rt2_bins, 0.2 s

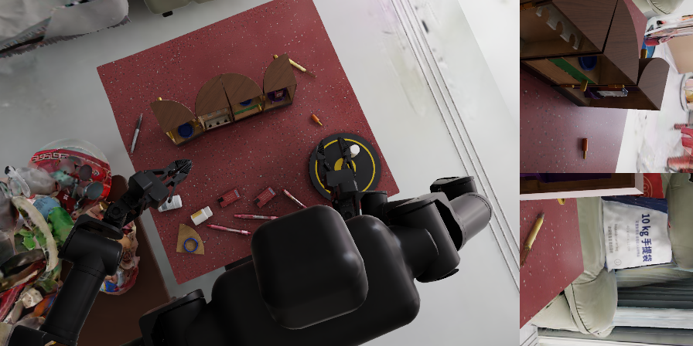R 296 -253 134, 97 -23 -11, -24 -97 0, 47. L 369 160 256, 32 -82 -47, -93 -37 0, 0. Camera 138 42 1349, 12 -5 -99, -38 -92 0

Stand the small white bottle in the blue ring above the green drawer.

0 112 119 120 129 130 123 125 128 128 128 128 128 128 255
